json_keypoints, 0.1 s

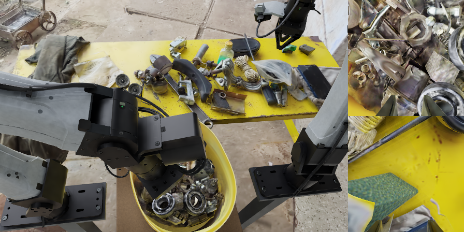R 366 -335 127, 7 -6 -100, 87 -49 9, 31. L 15 45 83, 13 -29 -95, -88 -48 2, 19. Camera -174 80 567, 56 -13 -82, -13 -99 6
{"right": {"points": [357.9, -327.4, 246.3, 343.5, -322.5, 124.6, 388.0, -347.4, 129.1]}, "left": {"points": [-1.4, 79.4, 197.2, -2.4, 35.3, 83.9, 31.7, 54.1, 83.0]}}

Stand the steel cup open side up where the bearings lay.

{"right": {"points": [330.8, -297.8, 251.9, 318.3, -283.1, 130.7, 362.0, -310.9, 133.9]}, "left": {"points": [11.7, 70.6, 202.5, 17.4, 22.4, 91.1, 48.0, 46.1, 89.1]}}
